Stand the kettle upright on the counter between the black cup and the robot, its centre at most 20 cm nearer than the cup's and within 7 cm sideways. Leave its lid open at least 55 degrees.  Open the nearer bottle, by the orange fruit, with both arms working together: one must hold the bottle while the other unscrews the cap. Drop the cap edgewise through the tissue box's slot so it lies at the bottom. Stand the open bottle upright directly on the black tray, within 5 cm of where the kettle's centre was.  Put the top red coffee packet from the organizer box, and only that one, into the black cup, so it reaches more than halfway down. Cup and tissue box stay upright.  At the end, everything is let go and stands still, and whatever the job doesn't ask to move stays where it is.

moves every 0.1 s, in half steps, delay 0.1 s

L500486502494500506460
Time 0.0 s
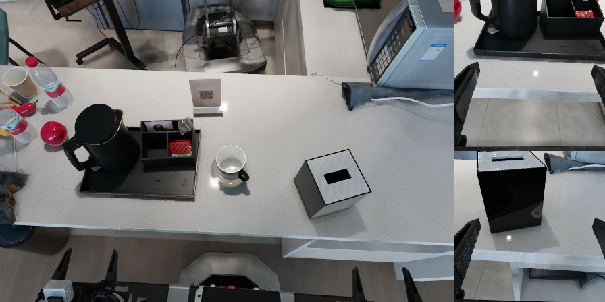C565 R590674260501504600600498499101 L426678270502513599600498498101

L500472504491502513460
L501450514483504521460
L501438522478508527470
L500434536474508528482
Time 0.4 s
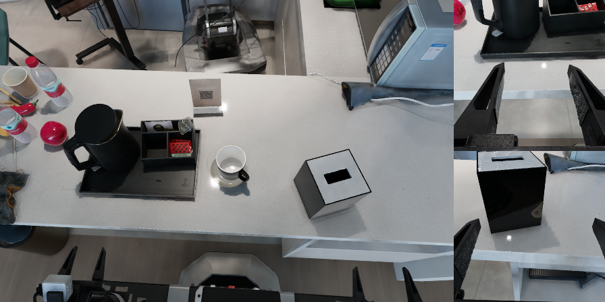C565 R590674260501504600600498499101 L426670271501523597599512496045

L502440544474510528493
L505448552472510528500
L507452558471514526500
L506460566473514526500
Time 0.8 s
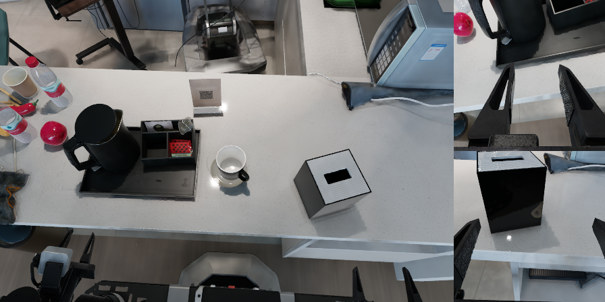C565 R590674260501504600600498499101 L428659279506539592593530481039

L486464571475502523500
L504476574475514521500
L512480575477518519500
L518490575477520517500
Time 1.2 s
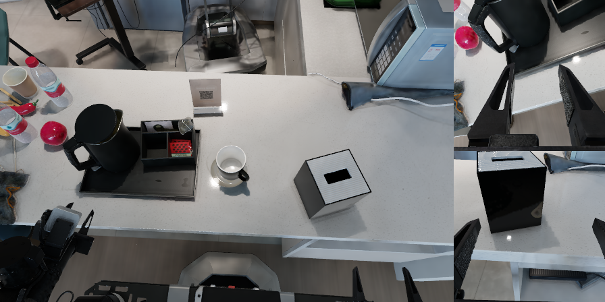C565 R590674260501504600600498499101 L427653292503553585586541471039

L522494577479522515500
L528502577479526513500
L530506576479526513500
L532512574481526511500
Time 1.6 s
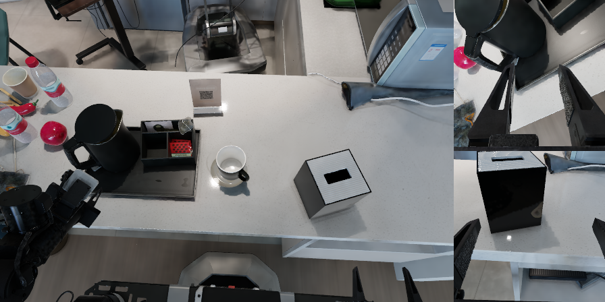C565 R590674260501504600600498499101 L431652305510564576575545452039

L536516572482528509500
L538522568482528507500
L540524568484528507500
L542530566484526505500
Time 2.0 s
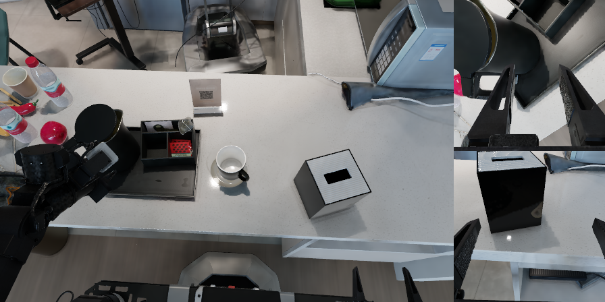C565 R590674260501504600600498499101 L438655317520572566561544434039

L544534562484526505500
L543538560486528505500
L545540558486528503500
L545544554486528501500
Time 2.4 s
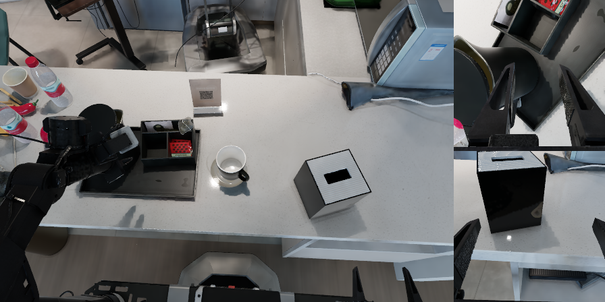C565 R590674260501504600600498499101 L446660328529578555547539421039

L545548552486528501500
L545552550488526501500
L545554548488526501500
L546556541488526501500
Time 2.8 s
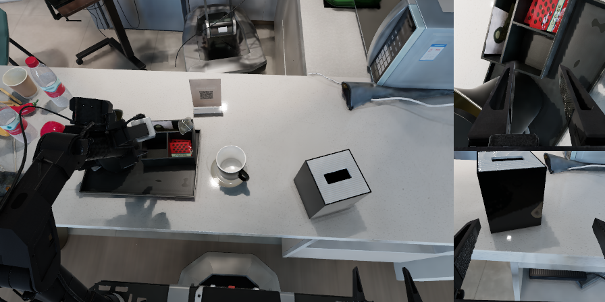C565 R590674260501504600600498499101 L454668336538582543530533411039

L544558540488524501500
L544562536488524501500
L544564536490524499500
L529544522492516498500
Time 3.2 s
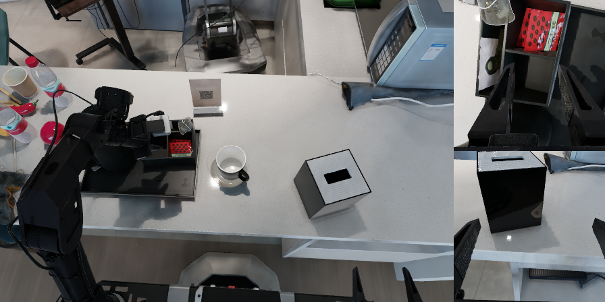C565 R590674260501504600600498499101 L461678343544584531515528405039

L523542517494512498500
L525538517496514498500
L527540516496514498500
L519530511496510500500
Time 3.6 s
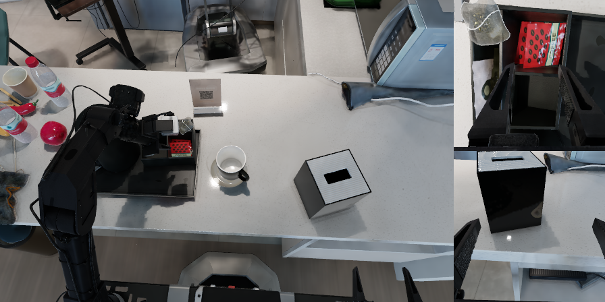C565 R590674260501504600600498499101 L465685346547585525507524403039

L514524507496508500500
L514520507498508498500
L514520507498508498500
L512522505498506500500
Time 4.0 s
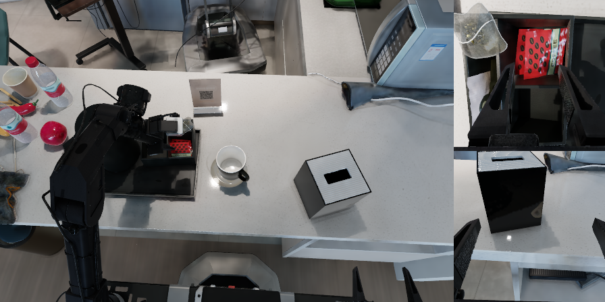C565 R590674260501504600600498499101 L467689347548585521503522403039

L512518505498506500500
L514516505
L512514505498506498500
L512514505498506498500
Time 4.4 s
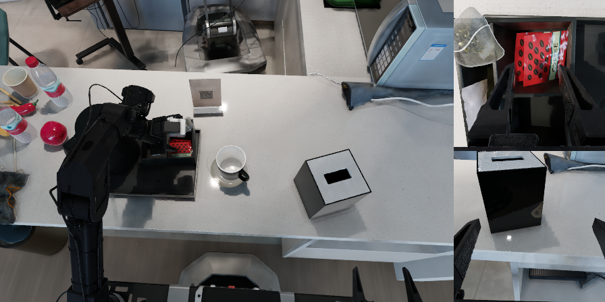C565 R590674260501504600600498499101 L468692348549585518500521402039

L508510504
L506506502
L506502500
L506500502
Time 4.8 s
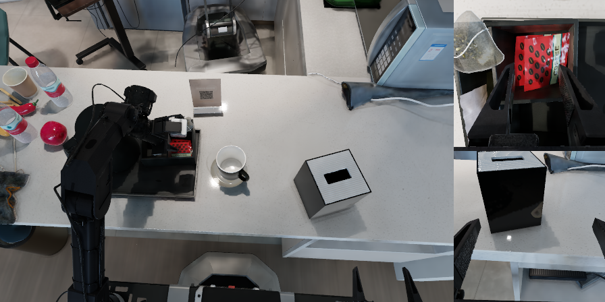C565 R590674260501504600600498499101 L469693348549585517499520402039

L506500502
hold
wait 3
L504520504
L510540507
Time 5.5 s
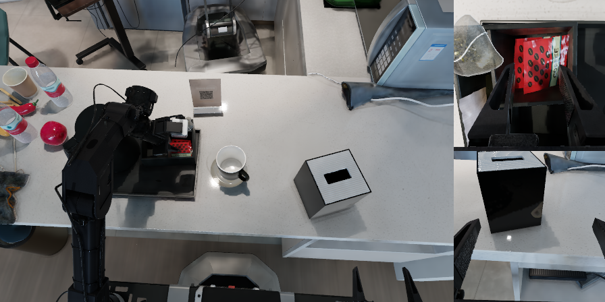C565 R590674260501504600600498499101 L470693349550585518498521402039

L508554504
L502558498
L498542496
L498526496
